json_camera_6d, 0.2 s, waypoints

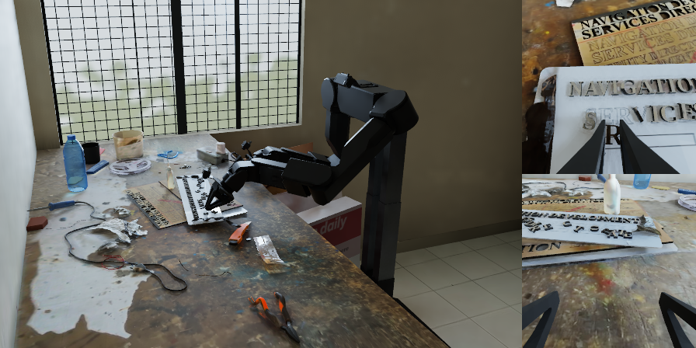R -106 -1 2143, -87 46 -17, -34 -33 88, 99. L -185 114 1844, -68 72 12, -21 -35 91, 14. Camera 777, 0 -94 -34
{"right": {"position": [-0.106, -0.001, 2.143], "rotation": [-0.347, -0.825, -0.446, -0.344, -0.331, 0.879], "gripper": 0.099}, "left": {"position": [-0.185, 0.114, 1.844], "rotation": [-0.702, -0.597, -0.388, -0.205, -0.352, 0.913], "gripper": 0.014}}

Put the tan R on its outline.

{"right": {"position": [-0.106, -0.001, 2.143], "rotation": [-0.347, -0.825, -0.447, -0.344, -0.331, 0.879], "gripper": 0.099}, "left": {"position": [-0.193, 0.098, 1.836], "rotation": [-0.686, -0.610, -0.396, -0.213, -0.351, 0.912], "gripper": 0.010}}
